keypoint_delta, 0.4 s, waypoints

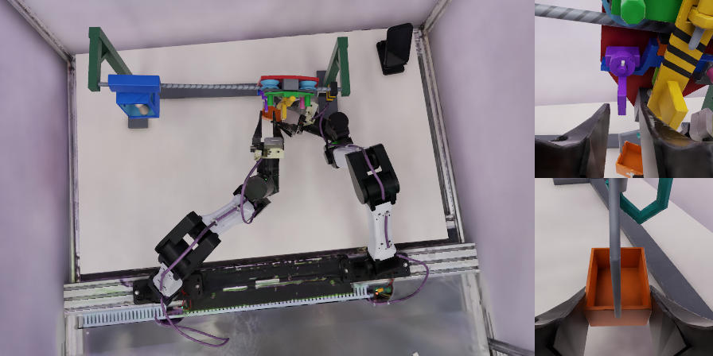R 42 1315 448, -94 -2 35, 35 -9 93, 52. L 8 1125 378, -1 -29 96, 100 0 1, 26. Camera 1391, 1 98 19, 100 -1 0

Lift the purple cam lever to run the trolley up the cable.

R500500500515496539486504462 L497499514498503500507503501
